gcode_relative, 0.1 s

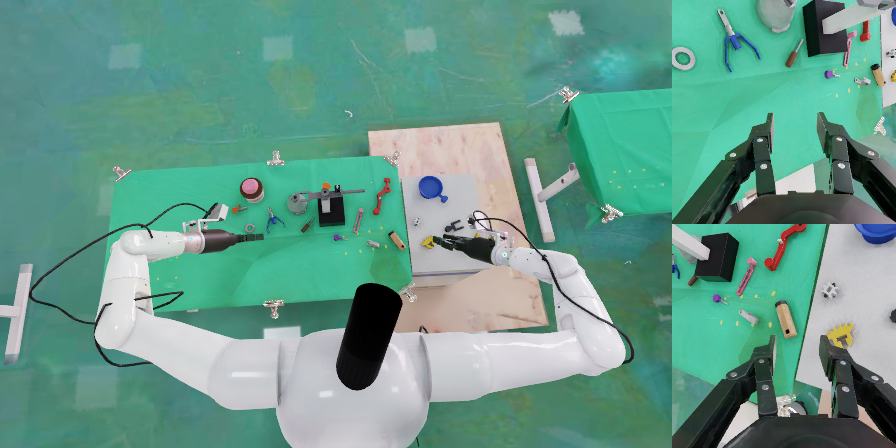R 374 -344 203, 43 47 -77, 21 -88 -42, 43. L 395 289 218, 26 -55 -79, -10 -83 54, 43. Camera 55 30 1415, 30 -1 -95, -3 -100 0

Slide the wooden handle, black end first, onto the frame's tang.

T1 G91 G1 X0.4 Y1.1 Z-3.1 A-2.0 B-1.2 C3.1 S41.7
T2 G91 G1 X0.0 Y0.0 Z0.0 A0.0 B0.0 C0.0 S42.1
